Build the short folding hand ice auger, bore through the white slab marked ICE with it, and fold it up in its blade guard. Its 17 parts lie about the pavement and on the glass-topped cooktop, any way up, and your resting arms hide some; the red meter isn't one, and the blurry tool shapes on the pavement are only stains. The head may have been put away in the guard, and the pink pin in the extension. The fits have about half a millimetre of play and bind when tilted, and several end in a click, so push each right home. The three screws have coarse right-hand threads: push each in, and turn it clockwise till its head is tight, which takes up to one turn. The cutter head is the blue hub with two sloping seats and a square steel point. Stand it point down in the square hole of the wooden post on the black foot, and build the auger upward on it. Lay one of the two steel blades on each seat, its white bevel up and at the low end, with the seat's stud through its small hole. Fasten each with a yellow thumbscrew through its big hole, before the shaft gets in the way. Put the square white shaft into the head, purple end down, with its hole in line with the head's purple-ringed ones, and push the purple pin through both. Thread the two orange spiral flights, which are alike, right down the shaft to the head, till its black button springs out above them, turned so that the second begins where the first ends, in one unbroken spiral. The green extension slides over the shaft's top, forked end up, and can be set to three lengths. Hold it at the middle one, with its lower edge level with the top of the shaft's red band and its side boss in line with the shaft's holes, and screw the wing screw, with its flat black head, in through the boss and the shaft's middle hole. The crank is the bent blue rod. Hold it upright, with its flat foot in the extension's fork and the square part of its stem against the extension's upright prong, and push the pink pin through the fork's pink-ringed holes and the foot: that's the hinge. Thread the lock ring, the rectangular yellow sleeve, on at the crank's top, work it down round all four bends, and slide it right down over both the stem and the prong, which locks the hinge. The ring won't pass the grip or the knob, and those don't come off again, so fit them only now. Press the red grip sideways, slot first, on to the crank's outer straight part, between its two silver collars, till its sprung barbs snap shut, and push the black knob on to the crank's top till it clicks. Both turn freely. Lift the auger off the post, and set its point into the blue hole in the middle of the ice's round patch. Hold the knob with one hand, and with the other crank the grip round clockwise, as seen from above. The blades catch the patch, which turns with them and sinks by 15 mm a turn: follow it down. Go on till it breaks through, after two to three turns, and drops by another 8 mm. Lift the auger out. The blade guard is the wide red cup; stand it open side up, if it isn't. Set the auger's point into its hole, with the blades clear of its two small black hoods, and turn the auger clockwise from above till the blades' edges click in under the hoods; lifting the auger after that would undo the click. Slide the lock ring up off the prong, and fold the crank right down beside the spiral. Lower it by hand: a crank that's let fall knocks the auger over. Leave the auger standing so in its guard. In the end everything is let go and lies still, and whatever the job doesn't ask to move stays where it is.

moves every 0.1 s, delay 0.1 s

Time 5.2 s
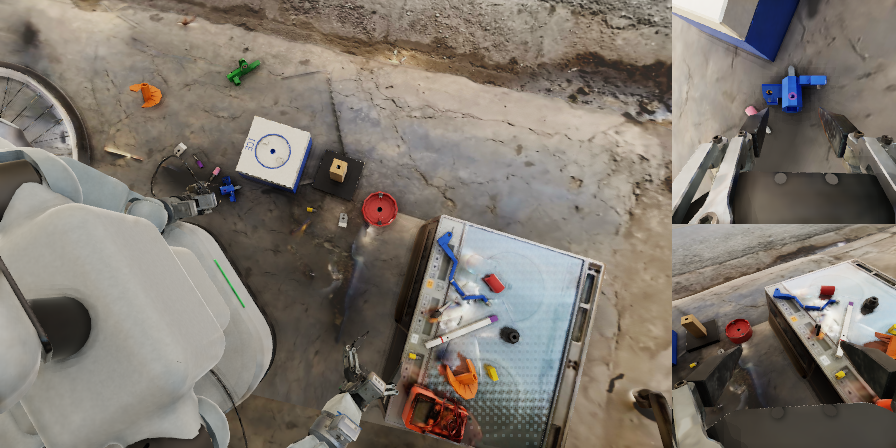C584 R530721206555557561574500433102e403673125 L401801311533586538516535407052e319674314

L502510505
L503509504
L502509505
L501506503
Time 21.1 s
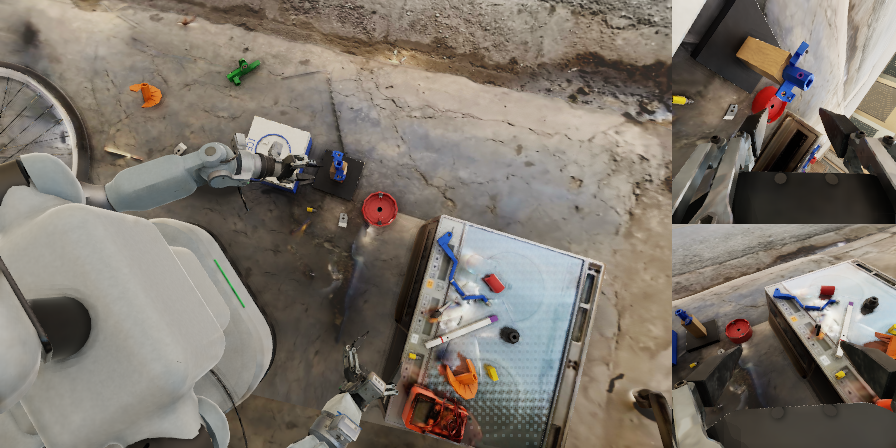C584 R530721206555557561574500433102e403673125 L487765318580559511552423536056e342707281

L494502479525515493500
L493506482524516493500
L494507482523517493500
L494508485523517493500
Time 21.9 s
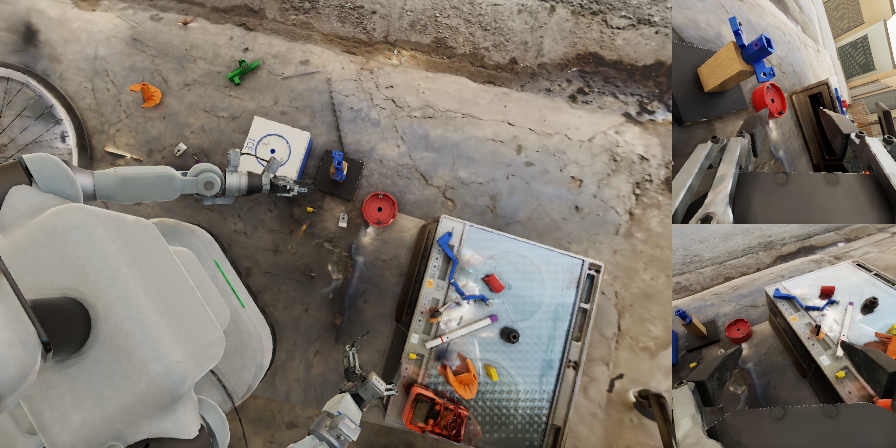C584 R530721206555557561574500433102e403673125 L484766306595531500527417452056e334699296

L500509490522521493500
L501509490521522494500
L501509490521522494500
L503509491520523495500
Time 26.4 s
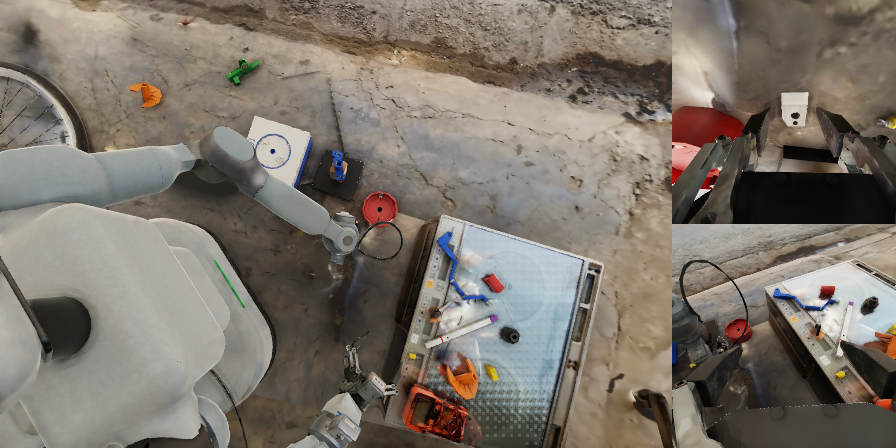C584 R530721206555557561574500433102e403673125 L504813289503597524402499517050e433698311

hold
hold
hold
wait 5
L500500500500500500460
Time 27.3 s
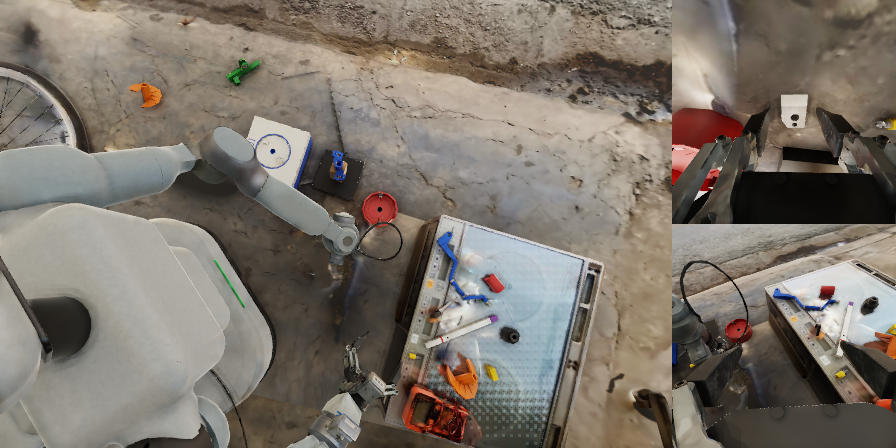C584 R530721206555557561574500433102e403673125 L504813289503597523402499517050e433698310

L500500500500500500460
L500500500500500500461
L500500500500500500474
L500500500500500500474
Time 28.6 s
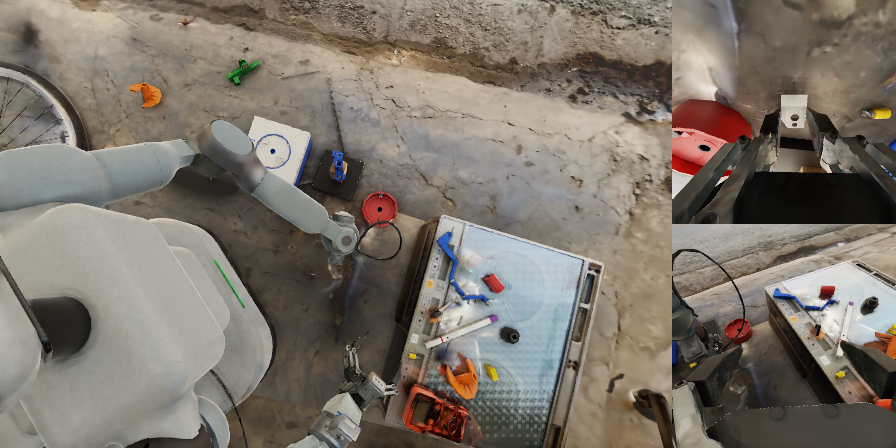C584 R530721206555557561574500433102e403673125 L503806289504597524402499520027e432695316

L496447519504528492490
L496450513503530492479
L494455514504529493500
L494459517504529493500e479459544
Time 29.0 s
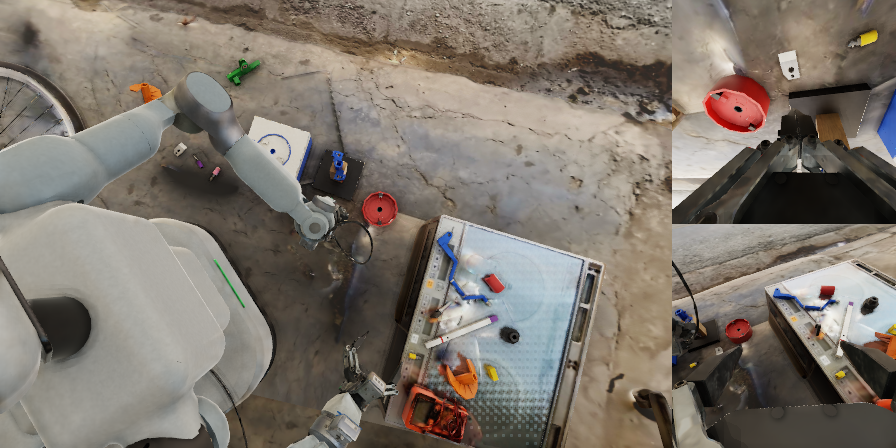C584 R530721206555557561574500433102e403673125 L502786298523594524417506556000e425685336

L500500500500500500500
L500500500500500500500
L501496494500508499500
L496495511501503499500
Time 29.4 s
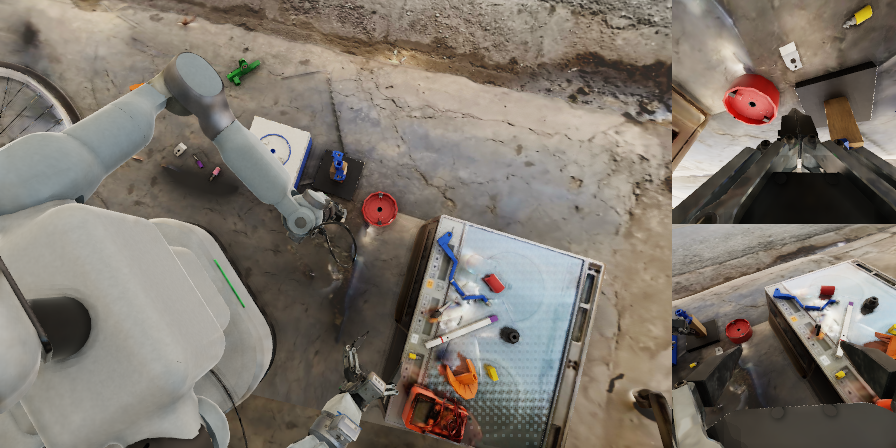C584 R530721206555557561574500433102e403673125 L502781298530593521426508567000e422679342

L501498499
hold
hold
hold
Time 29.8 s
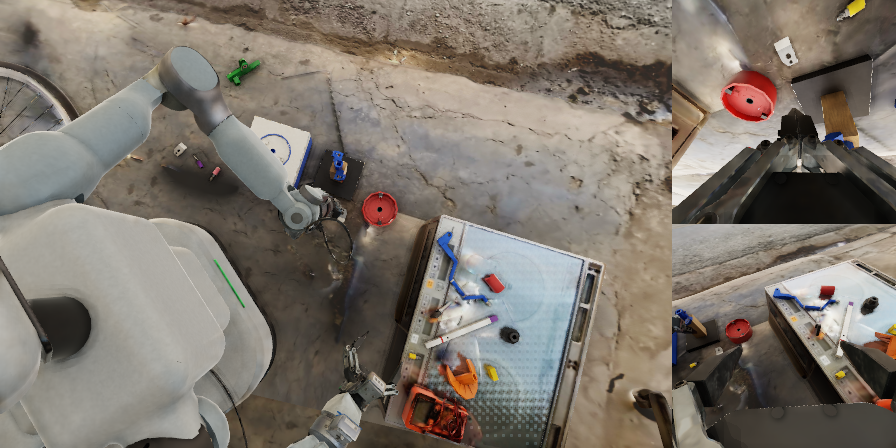C584 R530721206555557561574500433102e403673125 L502780299531593520427509568000e422678342

L501522492499488504540
L502544483497475508540
L502555474495471510540
L501556481496470510530
L500534493498482506517
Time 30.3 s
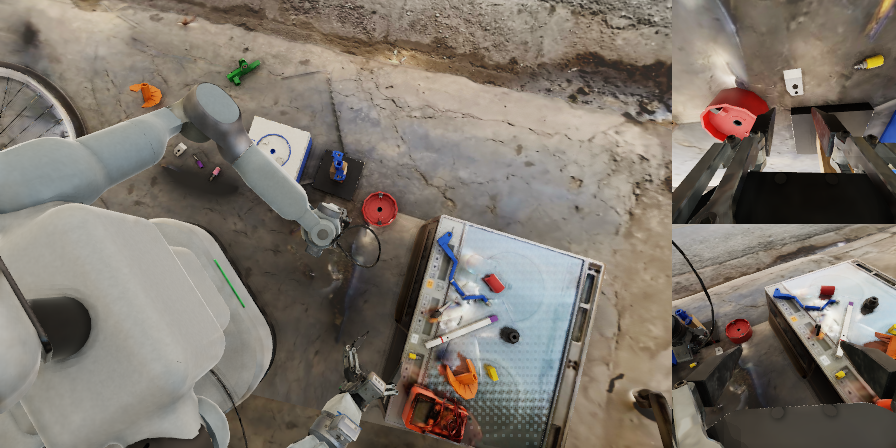C584 R530721206555557561574500433102e403673125 L503796291514596523409503541044e429688329

L498513502500494503508
L499502506
hold
hold
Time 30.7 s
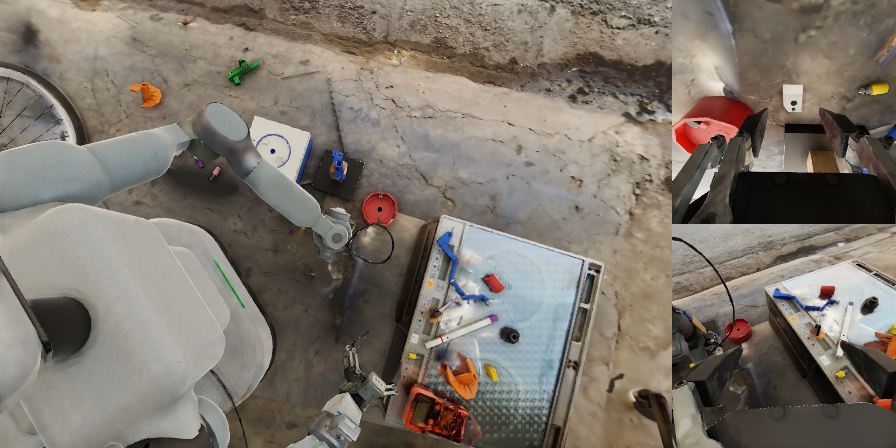C584 R530721206555557561574500433102e403673125 L503802291508597523405500532056e432692321

hold
L501509501499499500493
L501516503499498500493
L498515504499498501495
L499513503
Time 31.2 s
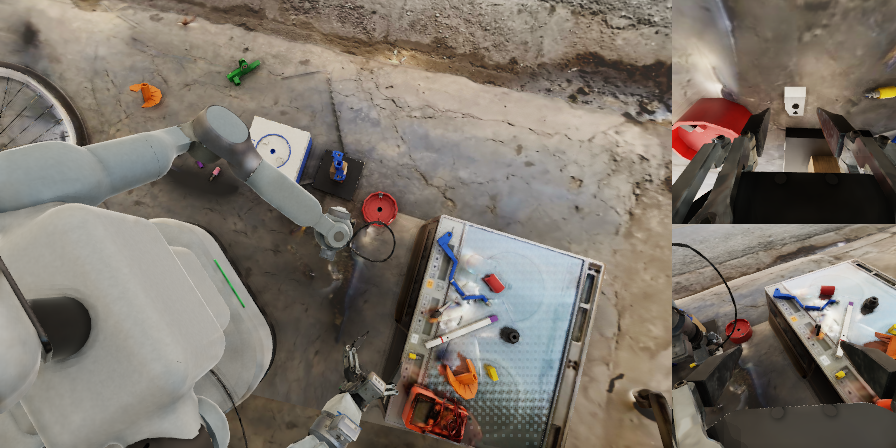C584 R530721206555557561574500433102e403673125 L503805291507597522405500530051e432693320

L501512503
L499511502
L499508501
L500506500
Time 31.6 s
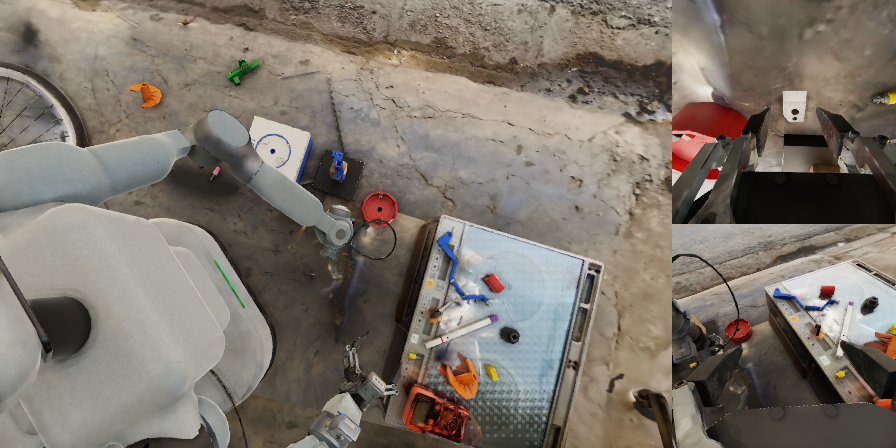C584 R530721206555557561574500433102e403673125 L503810292507597522405500530050e431694318

L500507500
L499508502
L499509502
L499506501
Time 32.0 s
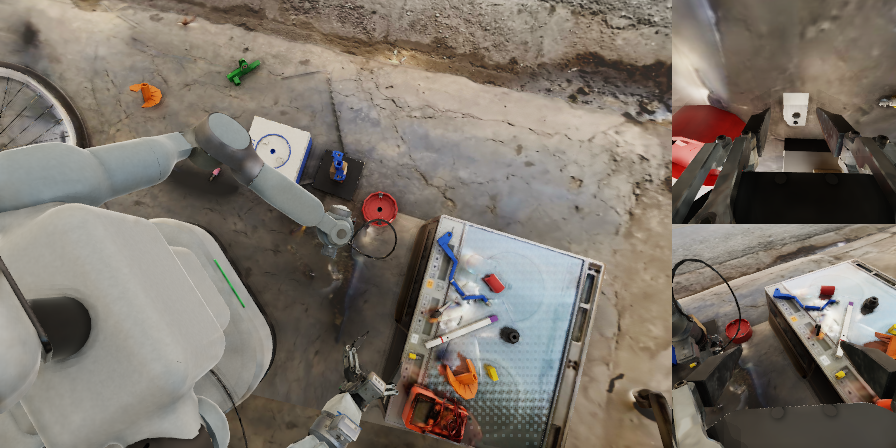C584 R530721206555557561574500433102e403673125 L504812293507597522405500530050e432695317

L499503499
hold
hold
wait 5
L500500500500500500460
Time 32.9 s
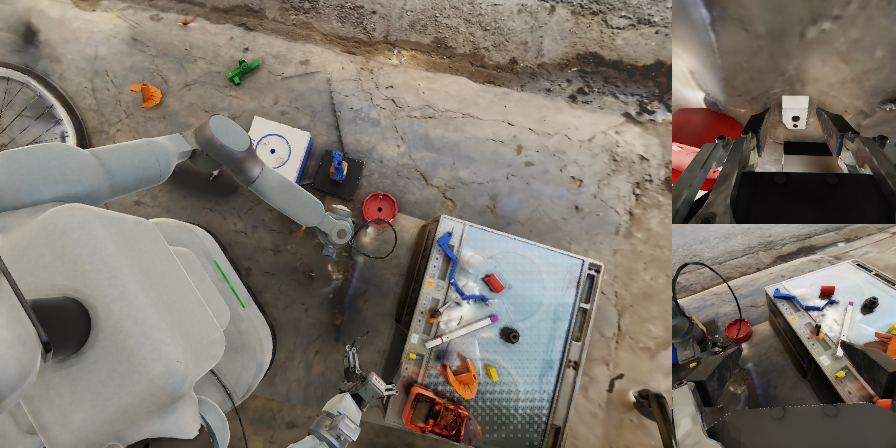C584 R530721206555557561574500433102e403673125 L504813293507597522405500530050e432696316

L500500500500500500460
L500500500500500500461
L500500500500500500474
L500500500500500500474
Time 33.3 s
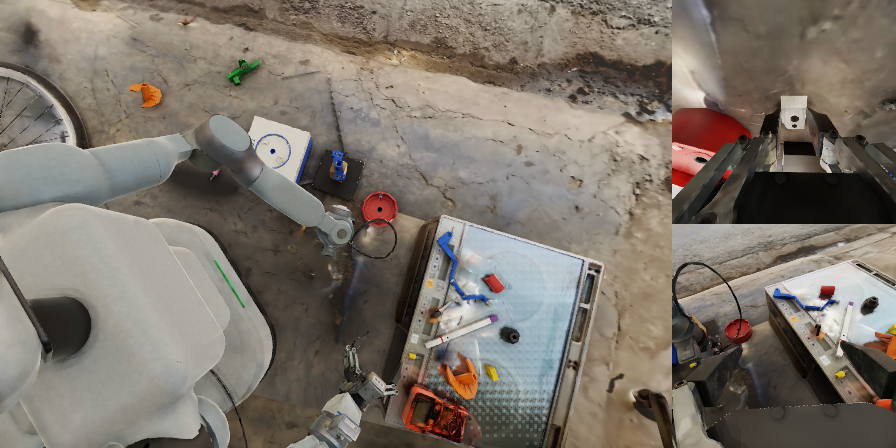C584 R530721206555557561574500433102e403673125 L504813293507597522405500530027e432695317

L500500500500500500474
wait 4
L499485500
L499470501
L486467505502513496490
L470471507503526492490
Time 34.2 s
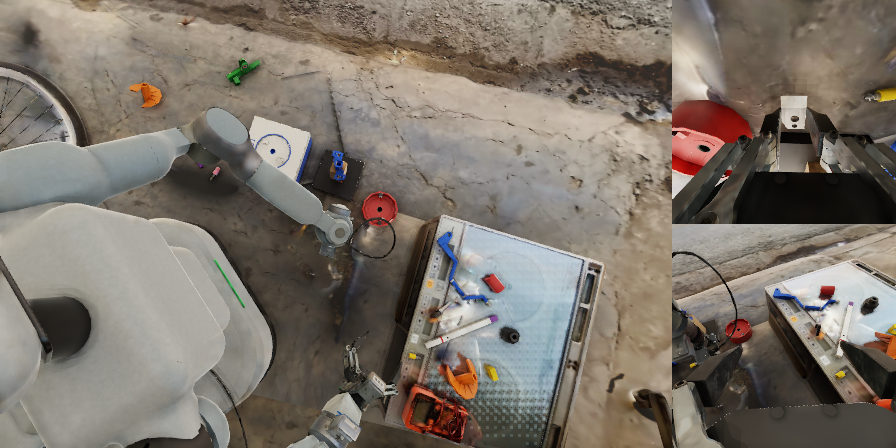C584 R530721206555557561574500433102e403673125 L502806294508597522405500532027e429693322

L456478508504531493490
L463476505503531492490
L473474507503531491490
L475476512504530492490
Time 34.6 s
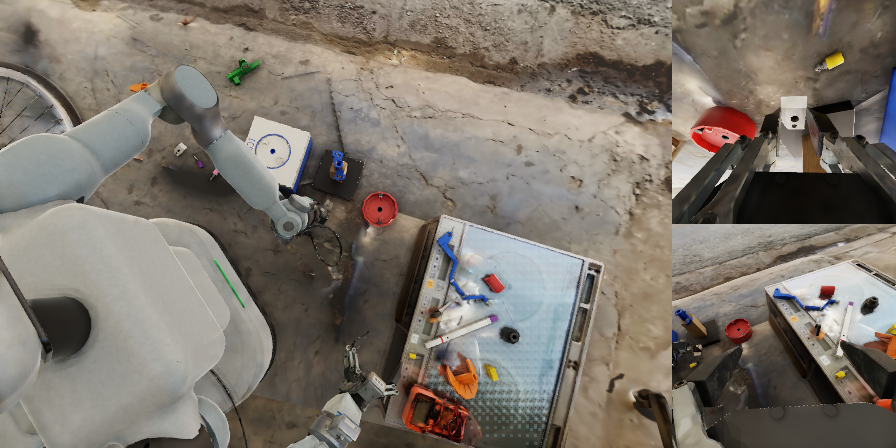C584 R530721206555557561574500433102e403673125 L489797298529594520428508569027e415684341

L482476514504529492490
L488476516504529493490
L495475520504529492490
L501475522504529492490
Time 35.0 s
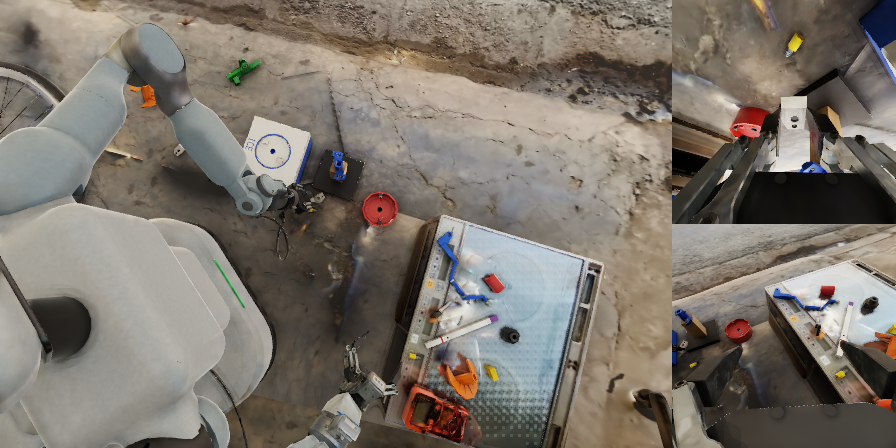C584 R530721206555557561574500433102e403673125 L484787303547588508465510593027e402669354

L506477526505529492490
L513477528505528492490
L519480532505526492490
L525481533505525492490
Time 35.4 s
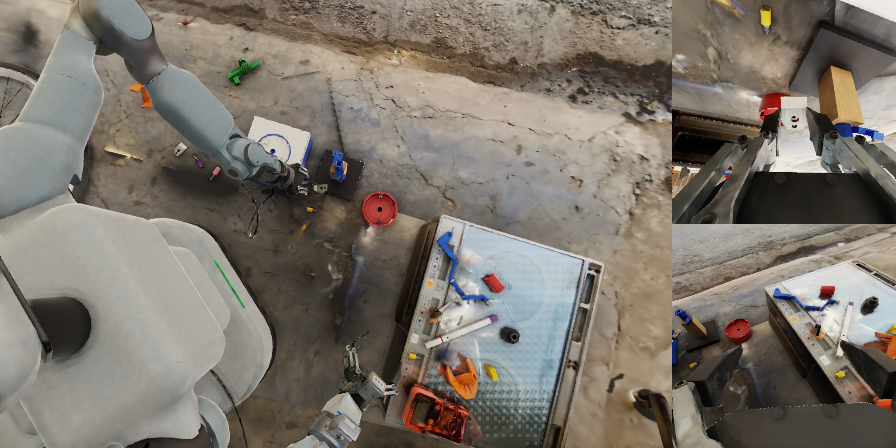C584 R530721206555557561574500433102e403673125 L487778310557582489509507599027e395655361

L525494528505518494490
L525505523504512496490
L513507509502507498490
L505502508e500503499
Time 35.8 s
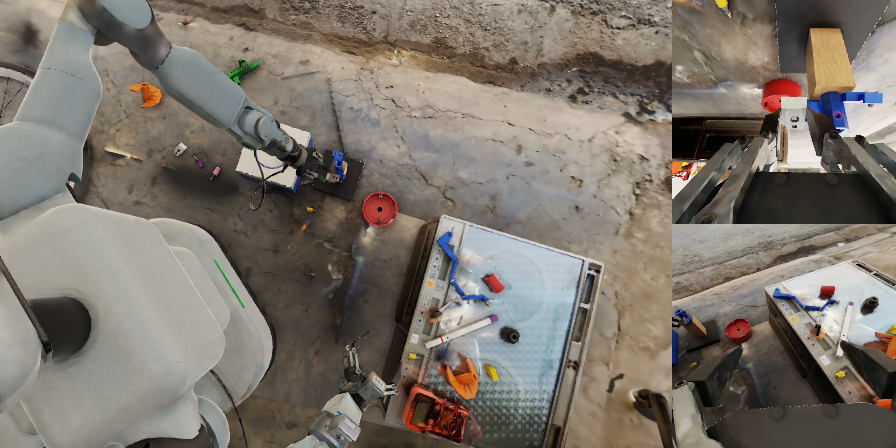C584 R530721206555557561574500433102e403673125 L496776318559578478534501594027e397650362

L500500503
hold
hold
hold
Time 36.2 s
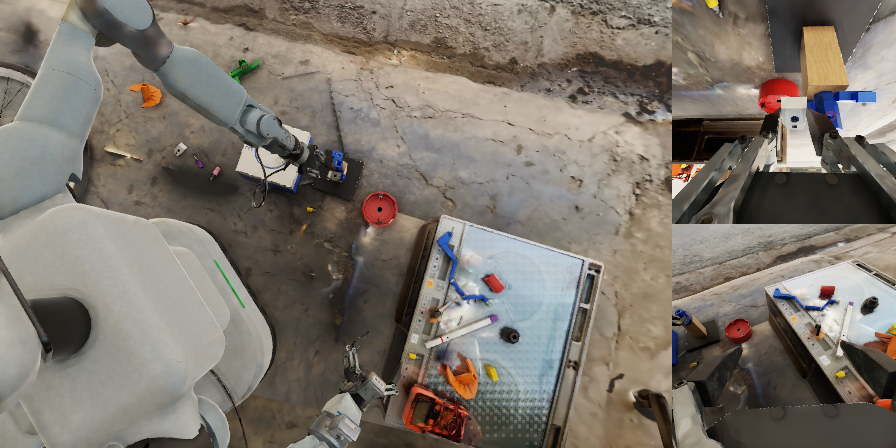C584 R530721206555557561574500433102e403673125 L497776319559578478534500594027e398651362

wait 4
L501502500
L502505500500501501490
L503505498
L503504499
L501504499
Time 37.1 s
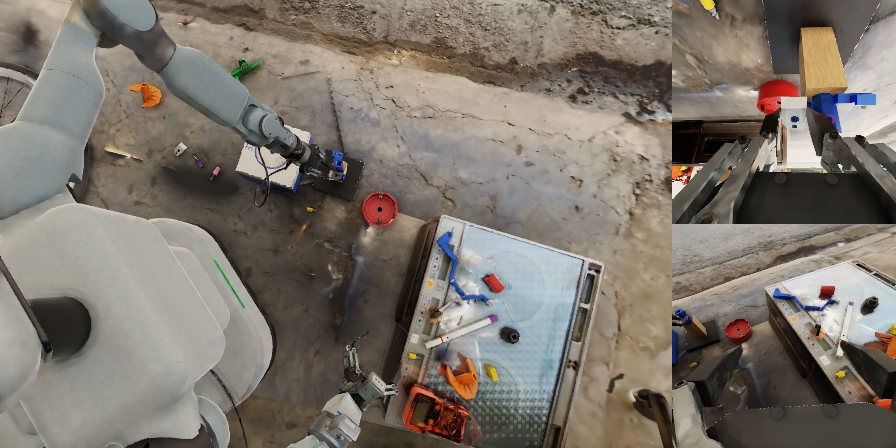C584 R530721206555557561574500433102e403673125 L498778319558578478535500594027e399651362

L501504498
L502503498
L502503498
L501502499
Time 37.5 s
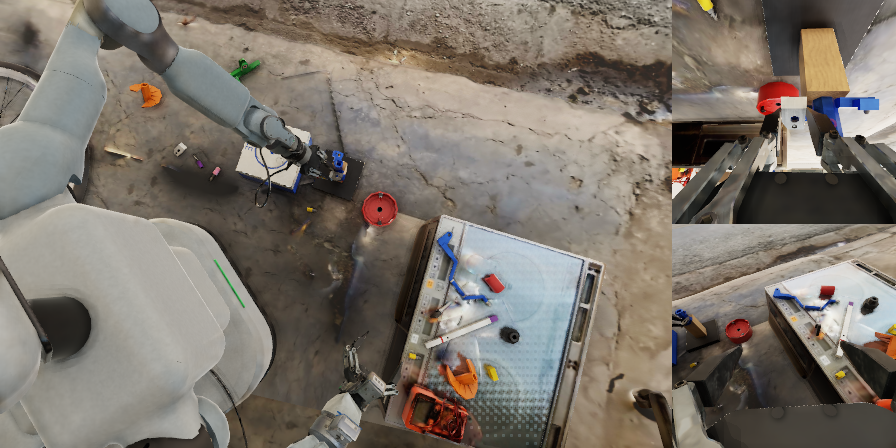C584 R530721206555557561574500433102e403673125 L498779319558578478535500594027e399652361

hold
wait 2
L500500499500500500514
hold
hold
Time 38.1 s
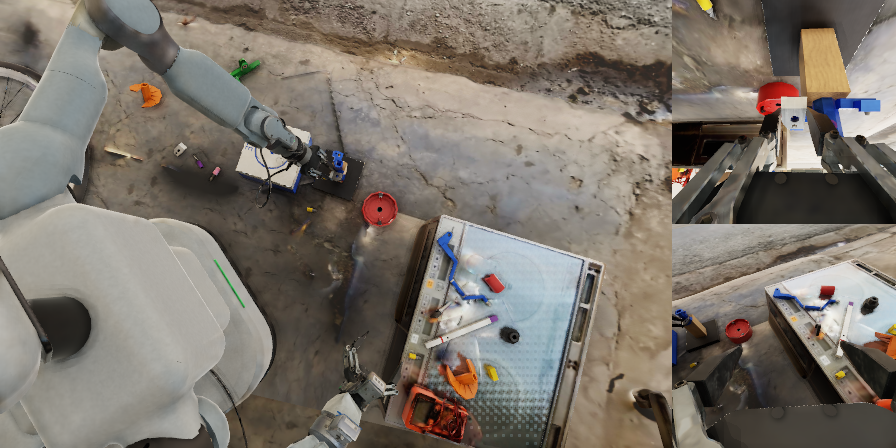C584 R530721206555557561574500433102e403673125 L498779319558578478535500594032e400652361

L500500499500500500494
L500500500500500500491
L500500500500500500493
hold
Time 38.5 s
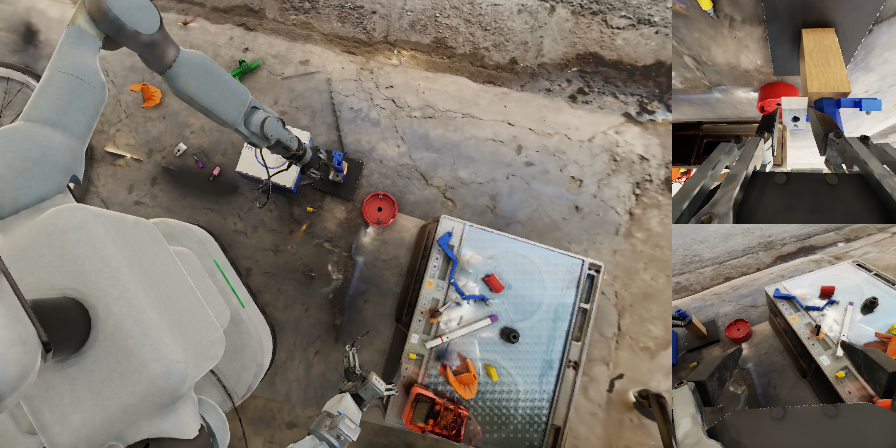C584 R530721206555557561574500433102e403673125 L498779319558578478535500594031e400652361

hold
hold
R491516518498505507460 L490487504
R483533537495510514460 L479473508
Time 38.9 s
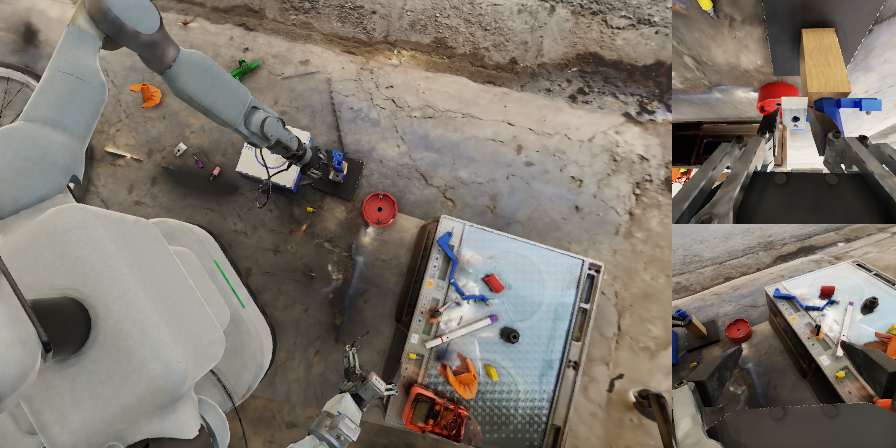C584 R529723206555559559573500431097e405673124 L498779319558578478535500594031e398651362

R476534554497509516460e554508477 L470460513
R477532555497509515465e591496458 L466454510
R471545551493509518476e612507470 L480470505
R465552555492511521488e609534502 L495489498
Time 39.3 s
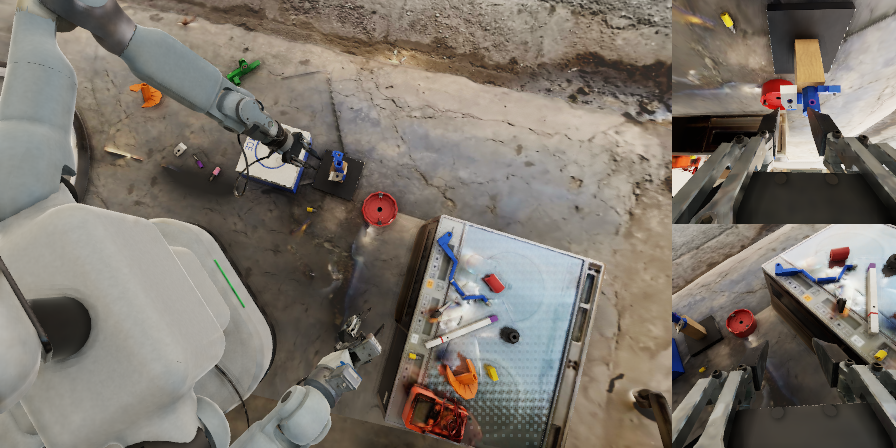C584 R524734222552570549561510421045e422679121 L486765325558579479535500594031e383642364

R463555556491511522500e593556534 L500498496
R464555558490511523500e570570561
R467551560491510521500e545572580
R472544562493510519500e525562586
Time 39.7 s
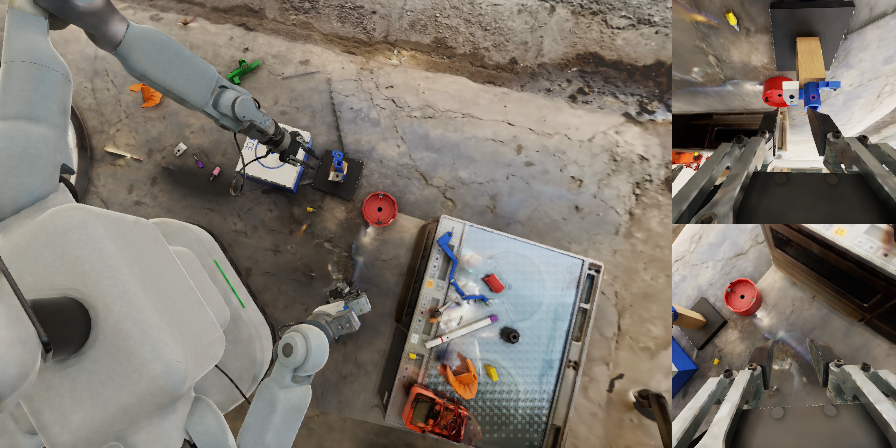C584 R513754239537587532542515411038e448696132 L486763324558578478535500594031e381640364

R477539557495510517500
R482538550495510515500
R480539548495511516500e542513553
R479540546494511517500e573497540
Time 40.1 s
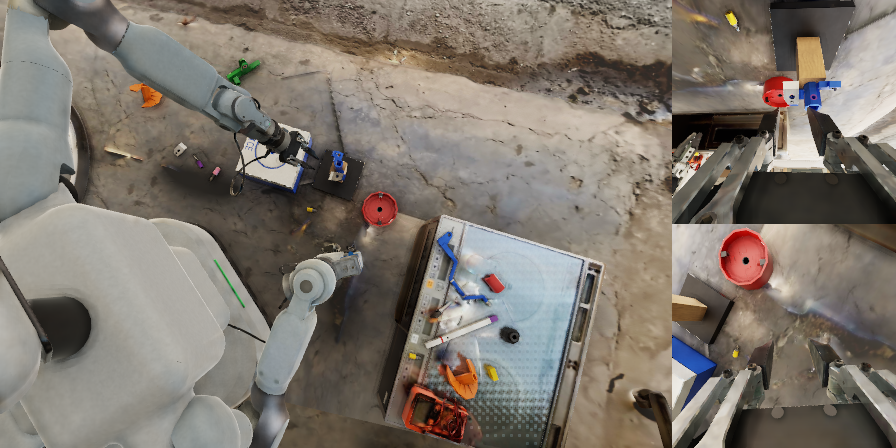C584 R501771261517596521523517404038e455714164 L486763324558578478535500594031e381640364

R487540541492509514500
R486540542493510514500
R481540544494511515500e514501560
R481540544493511516500e513496560
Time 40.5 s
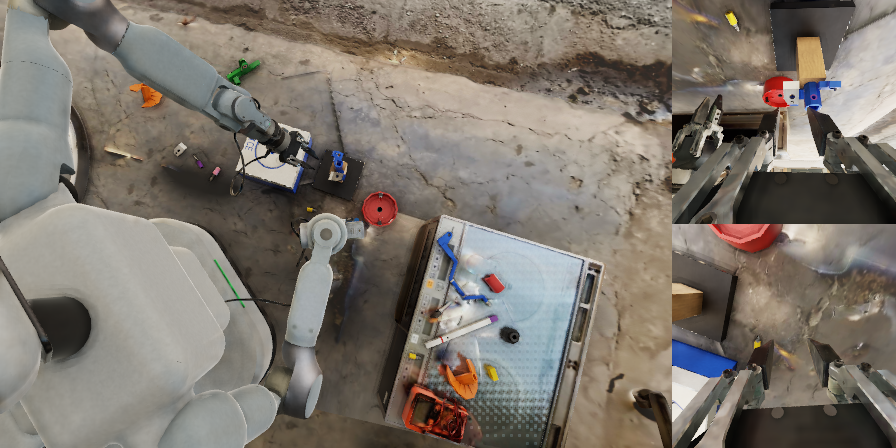C584 R492787280496599512504512401038e472715184 L486763324558578478535500594031e381640364

R483541542493511516500
R482541543493512516500
R491526522495507509500
R499509504497502502500e508494511
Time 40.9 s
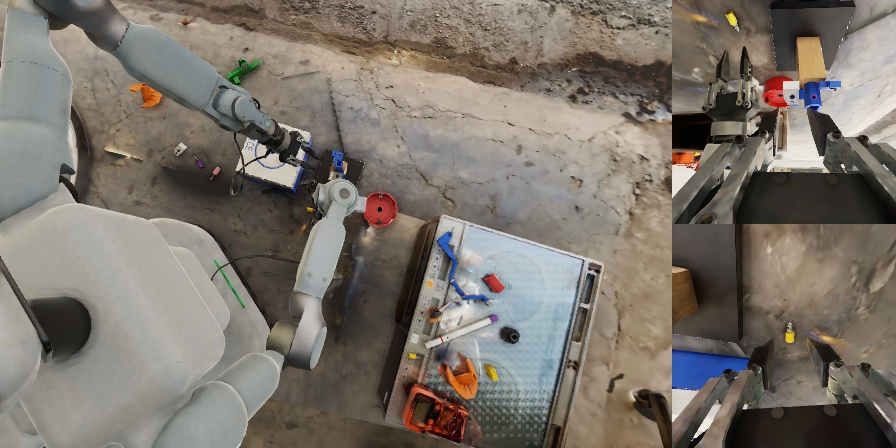C584 R484801297476597506487503401038e474713207 L486763324558578478535500594031e381640364

R502502497e508497498
R503500499
hold
hold
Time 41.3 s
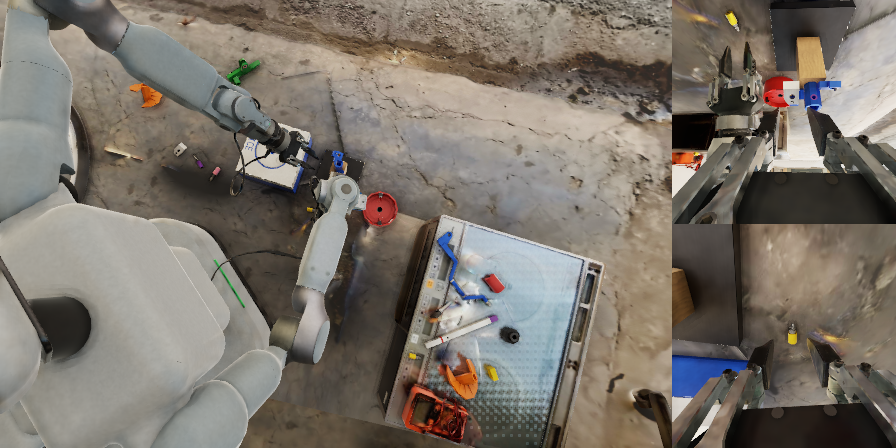C584 R484803297475597505486501401038e476711210 L486763324558578478535500594031e381640364

hold
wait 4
R497511498500501500491
R494519497500501500491
R493517495499501500494
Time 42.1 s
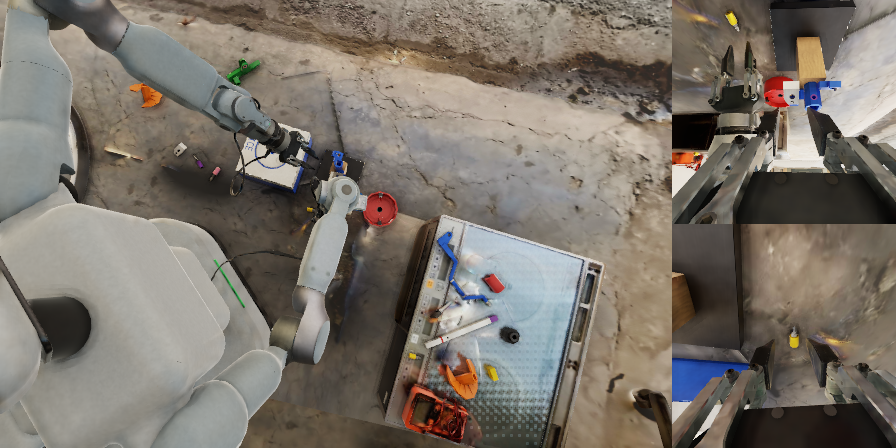C584 R484805297476597505485502401033e476711210 L486763324558578478535500594031e381640364

R493513499e512495499
R494512501e516493500
R501513496
R499509498
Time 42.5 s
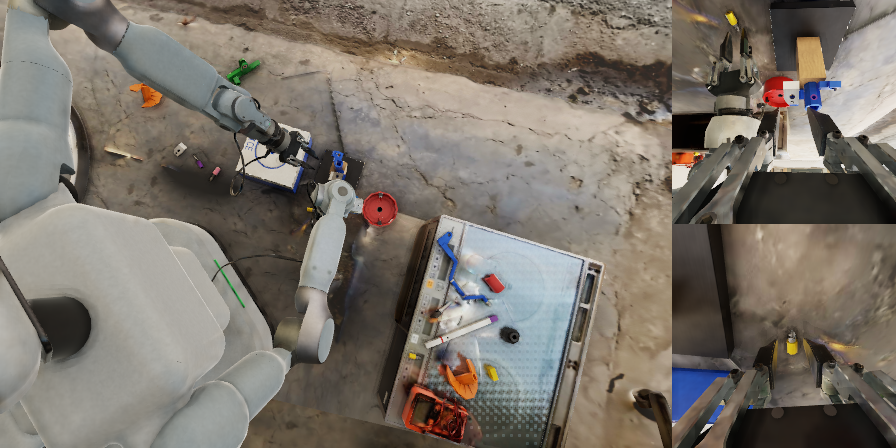C584 R482811296476597505485502401030e479710210 L486763324558578478535500594031e381640364

R497506500
R496505502e513494502
R496505502e515492502
R503507498
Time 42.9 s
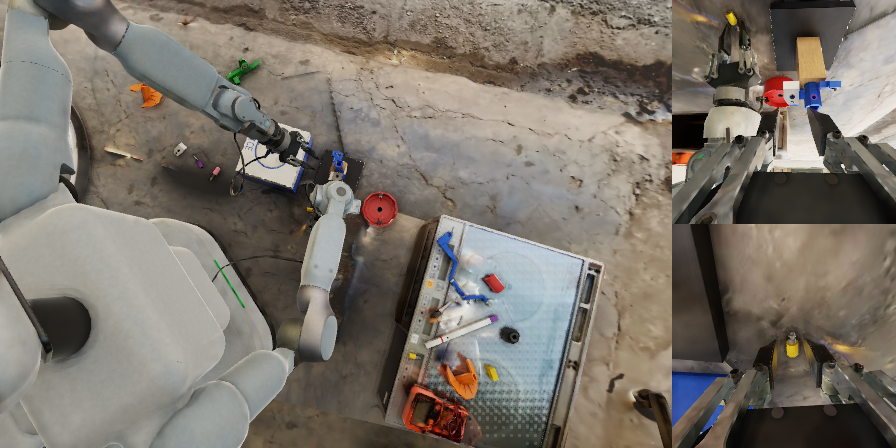C584 R480814297475597506484502401030e481709210 L486763324558578478535500594031e381640364

R500507499
R498505500
R498505498e506497501
R498505497e506497500
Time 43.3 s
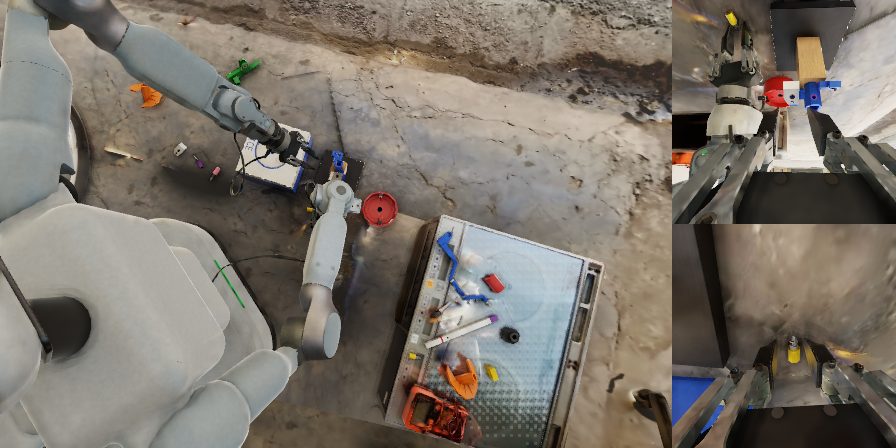C584 R481814297475597506485502401030e483708211 L486763324558578478535500594030e381640364

R500505494
R500505494
R500505494
R500505494
R500505494
R500505494
R500505494
R500505494
R500505494
R500505494
R500505494
R500505494499500500470
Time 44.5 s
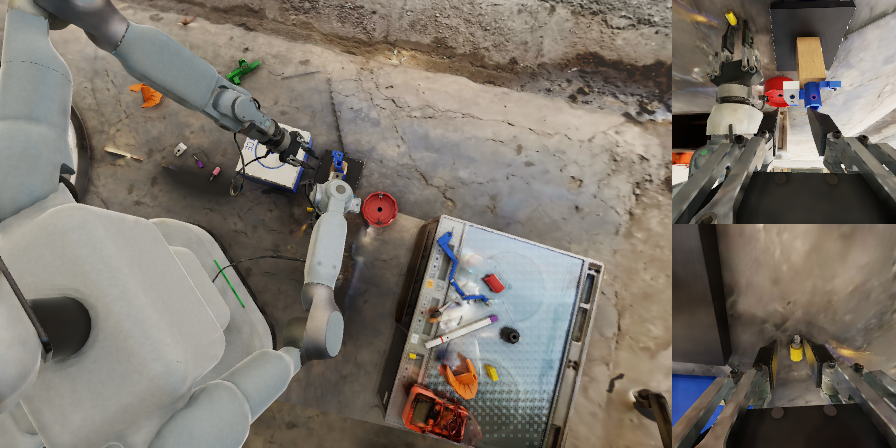C584 R480814298475597506485502401030e484707212 L486763324558578478535500594030e381640364

R500505494499500500470
R499503495499500500481
R498502497499500500493
R498502497499500500493
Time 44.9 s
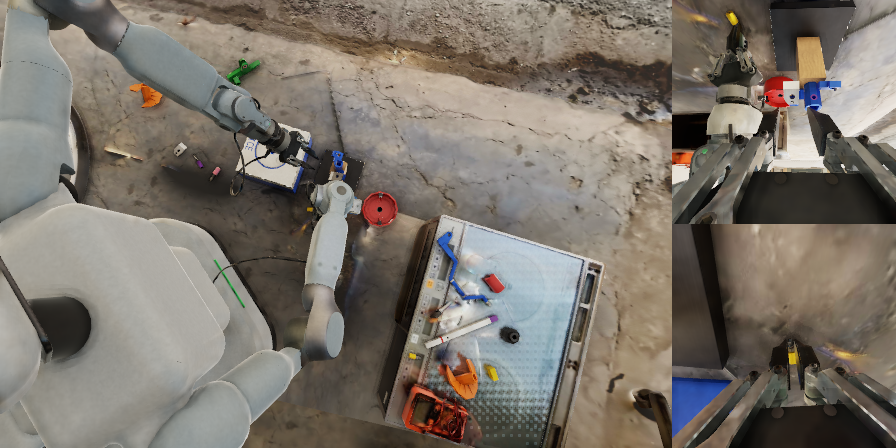C584 R481815297476597505485502401008e485707211 L486763324558578478535500594030e381640364

R497502497500500500493
R497502497
R498502497
R498502497
R498502497
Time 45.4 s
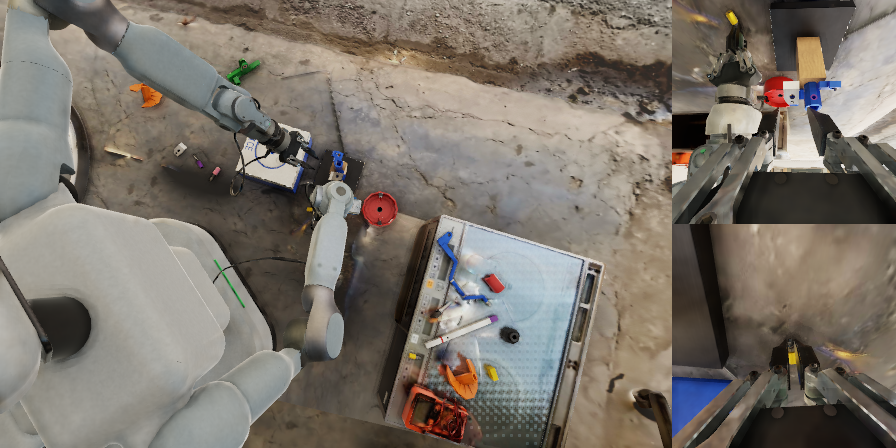C584 R481815297476597506484502401008e485707210 L486763324558578478535500594030e381640364

R498502497
R498502498
R498502498
R498502498
R498502498
R498502498
R498502498
R498502498
R498502498
R498487498 L498498494490491504508
R498472498 L495497488480483509508
R500460496512504500493 L494495487477481511506
R500456493523508501493e509504416 L495495488478481511500
R499457480526510502493e499500403 L496496490478481511500
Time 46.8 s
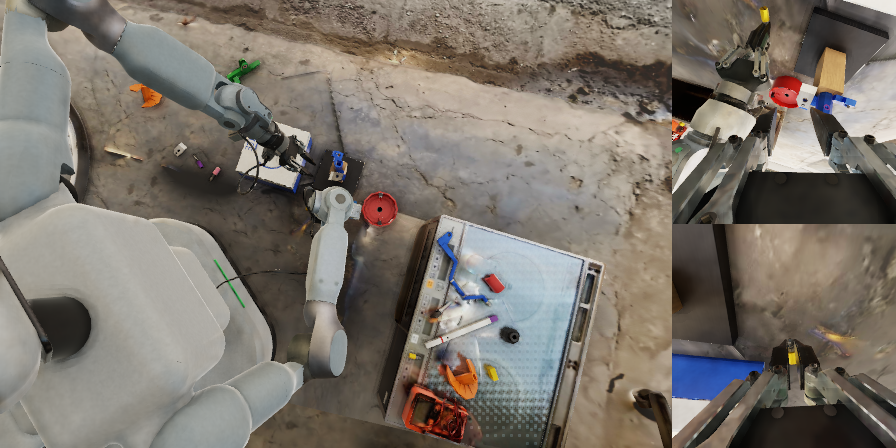C584 R481804294476596516480511403008e486708197 L484762319554578469511530595037e379641364

R495454486527509501493 L495496488478481511500
R494453485527509501493 L495496490478481511500
R495454484527509502493 L494496489478482512500
R497455482526510502492 L494497490478482512500
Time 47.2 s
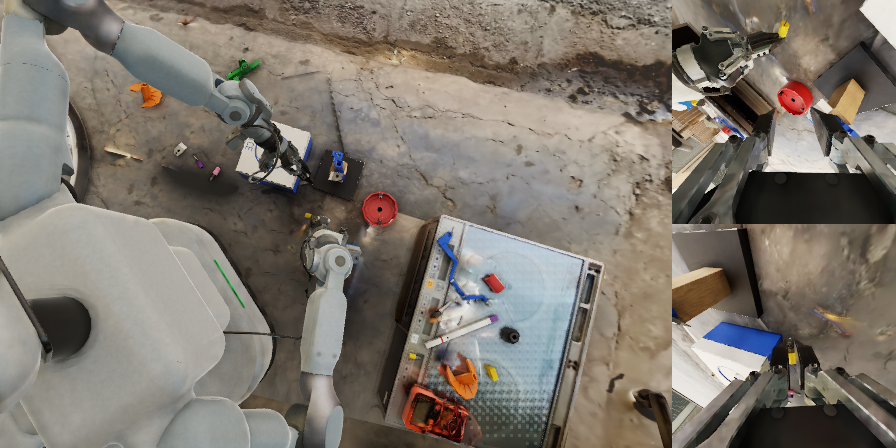C584 R481787288480581554466546418008e482705161 L481760313551574457479559578037e377643364

R497456481525510502493e467478437 L495497490478481512500e491509498
R496457480525510502493e465476445 L494498490478481513500e490510497
R498458480525511502493 L494497489478482513500
R499460478525510501493 L494497489478482512500
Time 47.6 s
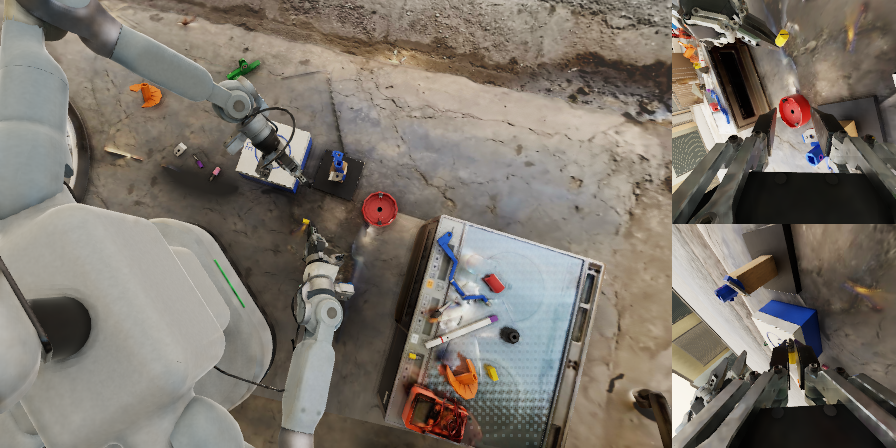C584 R481769282488554583454572447008e471696136 L479758307551567446449574544037e375646363

R499461479525510501493 L494498490478482512500
R499480486513506501493 L492499489477482513500
R498498494502502501493 L493498489477482513500
R502497501 L492499489478482513500
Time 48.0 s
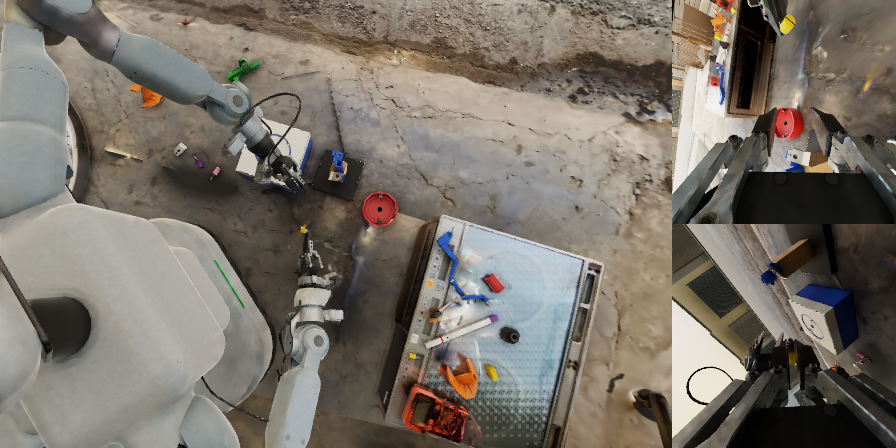C584 R480757275497531595449581472008e464689126 L477756301556556439430571502037e373648362

R502497501 L491499489478482513500
R502497501 L490499486478482514500
R502497501 L490499485478482514500
R502497501 L491498485478482513500e486508495
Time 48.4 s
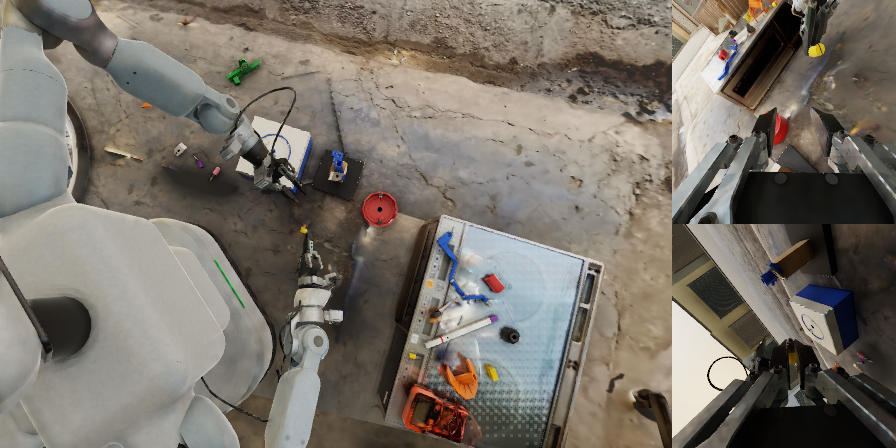C584 R481757275498531595449581473008e464689126 L475754296563547438423550460037e370650361

R502497501 L489498485478481513500e485509495
R501498501 L491497485478480513500
L492496484477481513500
L491497483478481513500
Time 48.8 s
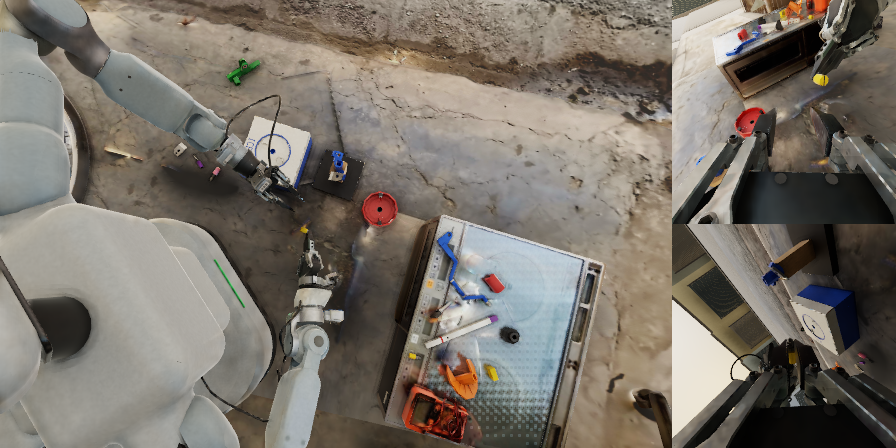C584 R481757275498530595449581473008e464689126 L473752290573539443434518427037e366652360

L490497484479481513500
L490497482478481513500
L490497483478481513500
L490497482478481513500e488508494
